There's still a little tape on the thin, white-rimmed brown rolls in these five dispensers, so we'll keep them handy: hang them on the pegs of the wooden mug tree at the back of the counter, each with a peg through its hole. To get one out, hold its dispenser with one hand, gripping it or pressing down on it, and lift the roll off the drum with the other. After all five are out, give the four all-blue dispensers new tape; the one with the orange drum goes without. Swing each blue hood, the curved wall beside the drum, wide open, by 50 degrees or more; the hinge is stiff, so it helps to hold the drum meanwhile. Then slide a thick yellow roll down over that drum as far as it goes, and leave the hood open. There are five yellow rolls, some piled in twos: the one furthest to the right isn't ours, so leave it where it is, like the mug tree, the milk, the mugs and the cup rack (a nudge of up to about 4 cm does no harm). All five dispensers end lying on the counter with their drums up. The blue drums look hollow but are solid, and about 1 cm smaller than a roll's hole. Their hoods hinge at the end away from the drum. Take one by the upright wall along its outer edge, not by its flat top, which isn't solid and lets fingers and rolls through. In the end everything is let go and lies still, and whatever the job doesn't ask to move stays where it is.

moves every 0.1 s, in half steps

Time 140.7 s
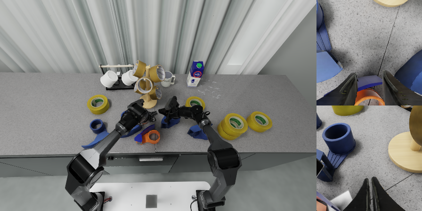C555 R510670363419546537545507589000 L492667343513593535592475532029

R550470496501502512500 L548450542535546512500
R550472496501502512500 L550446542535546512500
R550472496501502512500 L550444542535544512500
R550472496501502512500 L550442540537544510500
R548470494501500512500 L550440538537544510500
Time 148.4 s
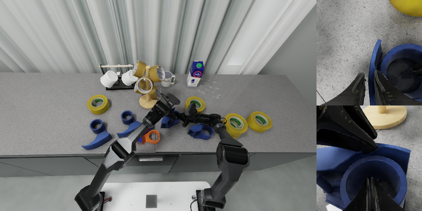C555 R537683364420543542551512585000 L524677365525584548573516434011

R504524502496502494500 L484512509494482492500
R504522502496502494500 L478512507493476488500
R504522502496502494500 L474508503493470484500
R504524502496500494500 L468502503493464480500
R504524502496500494500 L466494502495462480500
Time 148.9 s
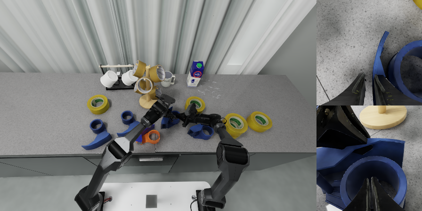C555 R537683364420543542551512585000 L519680364522586546587504450011

R504522502498500494500 L464492500489462486500
R504522500496500494500 L462494496484460491500
R504524500496500494500 L460496492482460493500
R504524500496502494500 L457502488482460495500
R504522500498500494500 L459510486482460495500
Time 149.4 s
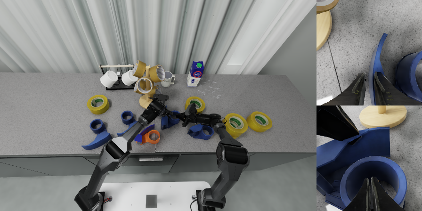C555 R537683364420543542551512585000 L514679363517589542597493477011

R504522500496500494500 L459510484484460495500
R504522500496502496500 L459508482486458495500
R504522500496502496500 L459508480488458495500
R504522500496500494500 L461508474488458495500
R504522500496500494500 L465508472488462497500
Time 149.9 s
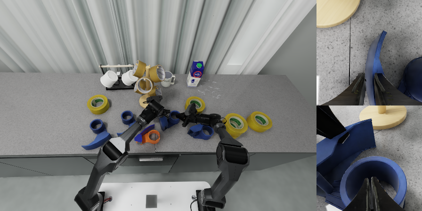C555 R537683364420543542551512585000 L509679359512592538599485507011

R504522500496502496500 L473508479492474498500
R504522500496500494500 L477508481492478500500
R504522500496500494500 L477510481492480502500
R504522500496502496500 L477510481492478502500
R504522500496502496500 L477512481492480502500
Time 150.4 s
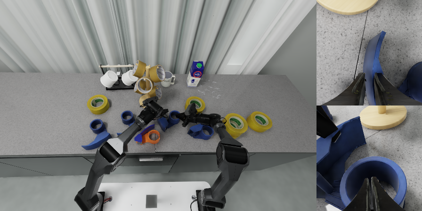C555 R537683364420543542551511585000 L506679357510593537595480524011

R504522498496500494500 L485506485496488504500
R504522498496502494500 L492500490498496504500
R504522500496502496500 L492502492
R506522500496500496500 L492504492
R504522498496500494500 L492506492
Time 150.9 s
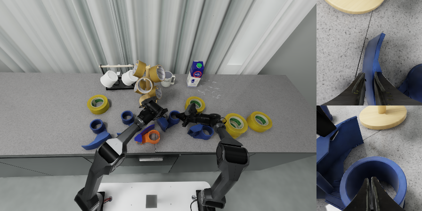C555 R537683364420543542551511585000 L506678356510592537594479528011

R504522498496502496500 L492506492498500506500
R504522500496502496500 L492508492498500506500
R506522500496500494500 L492508494498500506500
R504522498496502496500 L492508494498500506500
R504522498496502496500 L494508496
R504522498496500494500 L494508496
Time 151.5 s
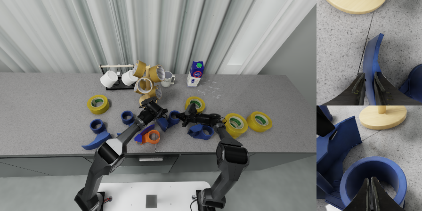C555 R537683364420543542551511585000 L505678356508592537594480528011

R504522500496502496500 L496506496
R506522500496502496500 L496504496
R506522498496500494500 L498502498
R504522498496502496500
R504522500496502496500
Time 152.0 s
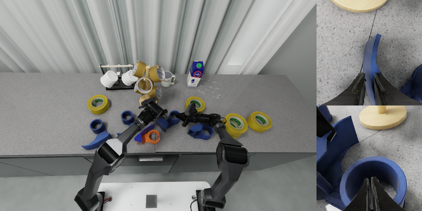C555 R537683364420543542551511585000 L505679355507593536594482528011

R504522498496500494500
R506522498496502496500
R506522500496502496500 L500500502500500500519
R504522498496500496500 L500500500500500500519
R504522498496502496500 L502500502500500498509
R504522498496502496500
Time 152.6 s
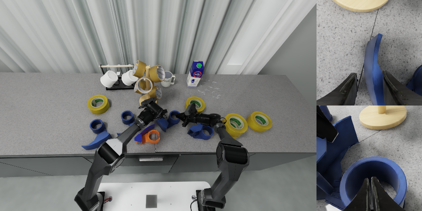C555 R537683364420543542551511585000 L504679355507593536594482529029

R504522498496502496500
R506522498496502496500
R502492500498502498500 L504490498502502498500
R500462502498502502500 L504480496504502496500
R498436502500502504500 L502474494504502496500
R510414496 L502462490506502494500
R521394487508500506500 L501458486508502494500
R531402481502504506530 L509462484510508498500
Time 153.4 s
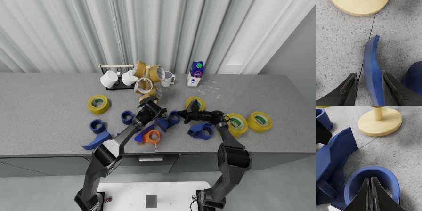C555 R539675365421543543553514583005 L504673354509592539594479528029

R535416478496508506530 L517468485512514501500
R535434482488516505520 L528476489514522505500
R534446488484522505500 L534482492516528509500
R534454492482528505500 L538486494519532513500
R534460496480532505500 L540488494521534515500
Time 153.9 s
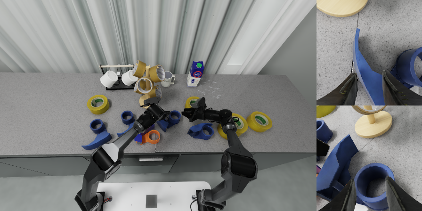C555 R546668362426547547563525574029 L509669351511589544598482511029

R536468500478536505500 L542488494523536517471
R538474502476540505500 L544490496523536517471
R540476504478542505500 L546488496523536517486
R540478506478542505500 L546488496523536517500
R542478506480542505500 L548490496525538519500
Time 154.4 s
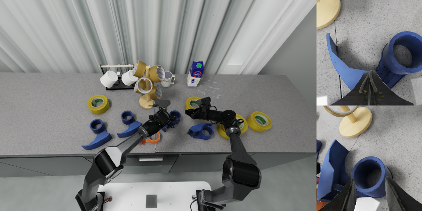C555 R552667360435555553576538553029 L516668348513585551599492489000

R542478506480544505500 L548494498525538519500
R544480506482544505500 L550494498525538519500
R544480506482546505500 L550494498525538519500
R546480506484546505500 L550494496525538519500
R548480508486546503500 L552498496525538519500
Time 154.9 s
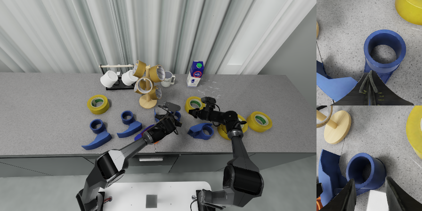C555 R558667357448564557584550521029 L525667346517579559592508462000

R548480510488546503500 L552498496525538519500
R548480510488546503500 L554498496525538519500
R548480508490546502500 L554496496525538519500
R548478510492546500500 L554496494527538519500
R548478510494546500500 L554496494527538519500
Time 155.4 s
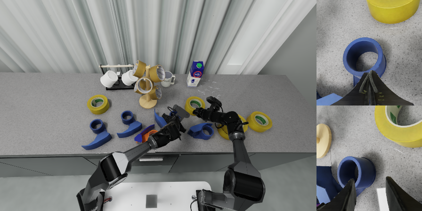C555 R564668355460571557584554492029 L532668344522574563580524445000

R546478510494546500500 L556494491527538519500
R547476512496546500500 L556494491527538519500
R549474512498546500500 L556492491527538517500
R549470514500546498500 L558490489529538517500
R549468516502546496500 L558490489529538515500
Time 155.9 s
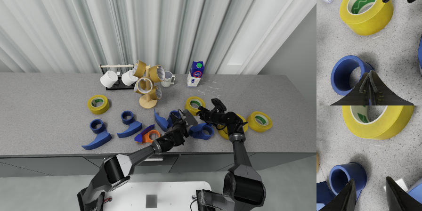C555 R570670351474580554573553458029 L542668341529568568558543431000

R551466516502546496500 L557490487529538517500
R551466516504544496500 L557490485529538515500
R549468514504544496500 L557490485529536515500
R546470510504542496500 L557486485529536515500
R546470510504542496500 L557486483529536515500
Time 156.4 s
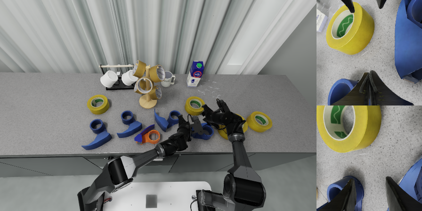C555 R575671348486585550555549433029 L550670338537562569534560428000

R546468510504542494500 L559482483529536513500
R548468510504542494500 L561476481531538511500
R548470510504542492500 L561474481530538509500
R548472508504542492500 L561474481530536509500
R546474508504542492500 L561474479530536509500
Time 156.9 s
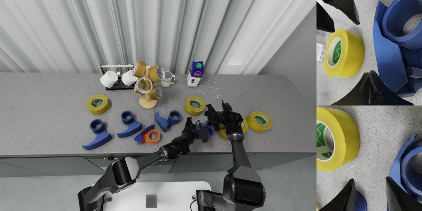C555 R579671344497590543531542415029 L559671336546557569510573433000

R546476510504542490500 L561472477530536507500
R548478510502542490500 L561472475530536507500
R548480510501542488500 L559470475530534505500
R550482508501540488500 L559470475530534505500
R548482508503538488500 L555468475528532505500
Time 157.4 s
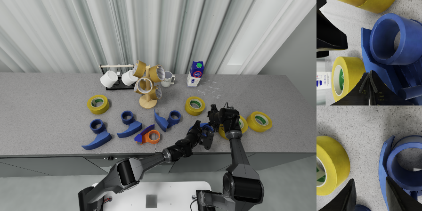C555 R582672341507594534503534406029 L567672332554551566487583446000

R546482510503536486500 L553466476526530503500
R541480514505524486500 L541466480520522497500
R541480514507520484500 L537466480516520495500
R539480514507518484500 L535466480514518493500
R539480514507516484500 L531466483514518493500
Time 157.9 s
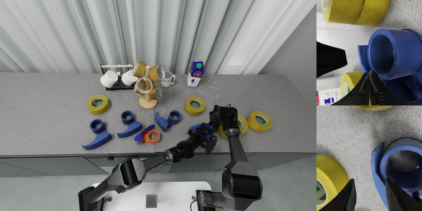C555 R584672339513595527485529405029 L572673331559548564475587458000

R533482513505508484500 L525470485508512492500
R528484509505502486500 L519474487504508492500
R526488507505500486500 L516480489502504492500
R524490505503500486500 L514480491500504490500
R524488505503500486500 L512476491500504490500
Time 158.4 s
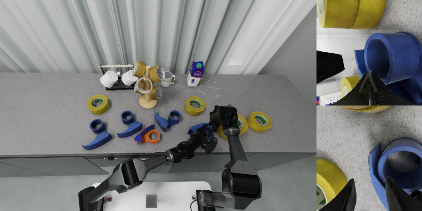C555 R584673338513596525482527405029 L573674330560548564472587460000

R526488505503500486500 L512472491500502490500
R526488505503498486500 L512472491499502488500
R526488505503498486500 L512472491499504488500
R526488507503498486500 L512472491499504488500
R526488505503498486500 L512472491502504490500
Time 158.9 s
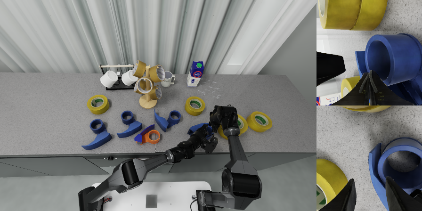C555 R584673338513596525482527405029 L574674330561548563474588460000

R524488505503498486500 L508476494500502492500
R520488507503498488500 L504480496
R514490507504500492500 L502482498
R506492506 L502486498
R502494506 L502492498
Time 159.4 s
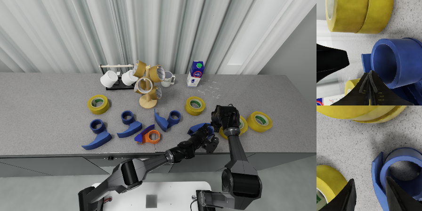C555 R587672338519595525484528405029 L574671329563546563476588460000

R500496506
R498496506
R498498504
hold
hold
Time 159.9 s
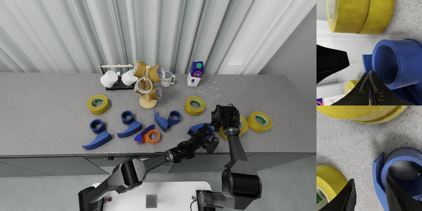C555 R587672339519595526484529406029 L575671329563546563476588460000

R500516504496498500500 L511516518
R502528506492498500500 L519530529502500498500
R502528506492498500500 L515536529
R502532506490498500500 L507552524
R502534504490498500500 L499552520
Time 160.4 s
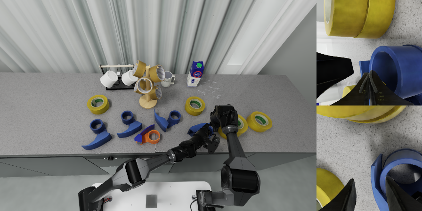C555 R587676339518596521484524404029 L578675331565544562478589460000

R502532504490498500500 L497544514
R502528502492496500500 L495542512500498504500
R502524500492496498500 L495542512
R500520500494498498500 L493542512500498506500
R500522498492498500500 L492542510500498506500
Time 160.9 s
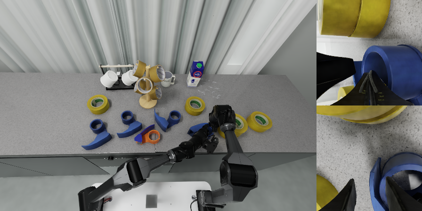C555 R587680340518597517485520403029 L578678332565544563479589460000

R500522498492498500500 L492542510500498506500
R500518498494498500500 L492540510500498506500
R500512500 L494534508500500506500
R500508502 L494532508500500506500
R500506500 L494532508500500506500
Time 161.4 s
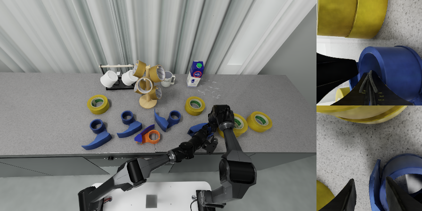C555 R587683341518597514485517403029 L579680331565543562480589460000

L492532510500498508500
L490532510500498508500
L490532510500498508500
L490532510500498508500
L490530510498498508500
